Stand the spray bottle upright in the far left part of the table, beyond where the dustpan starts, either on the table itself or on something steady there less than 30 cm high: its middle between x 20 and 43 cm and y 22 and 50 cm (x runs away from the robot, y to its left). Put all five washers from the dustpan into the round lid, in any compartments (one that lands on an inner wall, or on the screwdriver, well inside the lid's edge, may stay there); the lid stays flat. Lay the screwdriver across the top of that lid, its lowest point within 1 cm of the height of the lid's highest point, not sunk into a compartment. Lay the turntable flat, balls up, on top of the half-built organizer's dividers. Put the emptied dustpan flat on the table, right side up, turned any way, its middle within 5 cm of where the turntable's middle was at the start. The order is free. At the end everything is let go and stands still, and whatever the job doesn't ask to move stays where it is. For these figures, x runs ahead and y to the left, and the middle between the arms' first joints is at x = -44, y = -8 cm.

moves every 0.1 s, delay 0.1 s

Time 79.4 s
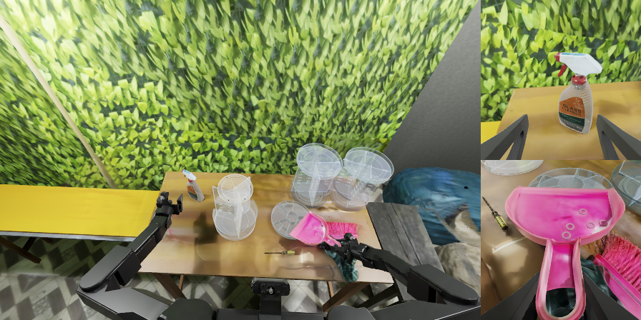C547 R606771365437554556567500575037e653686291 L415739414512518598599500487068e383698302

hold
R497495502498500497490
R495491504495500494490
R487479508493499492490
R480473507491498489490
R478471507492498489490
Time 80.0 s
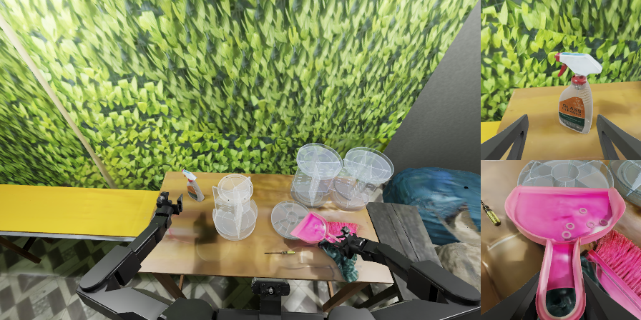C547 R606768368446568550568500573037e653683292 L415739414512518598599500487068e383698302

R476473505491497490490
R476475505491496491490
R476476506492496491490
R479478506492497491490
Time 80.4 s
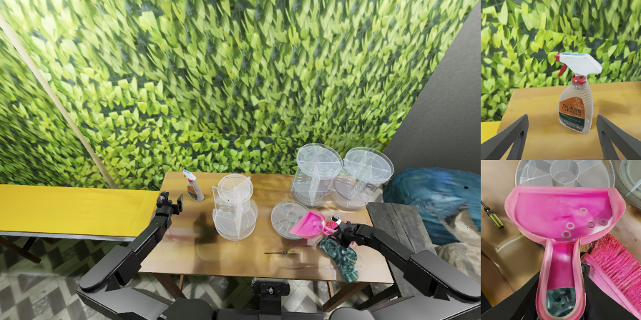C547 R602758372460583538569500573037e652679295 L415739414512518598599500487068e383698302

R479478507493497491490
R480482506494497492490
R481484505494497493490
R483486504494498493490
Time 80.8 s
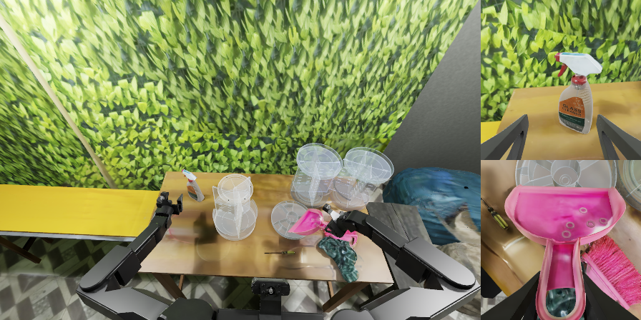C547 R598751375470591528568500573037e649676301 L415739414512518598599500487068e383698302

R484486506494498493490
R485488506494498493490
R487488509494499492490
R492490508495500493490
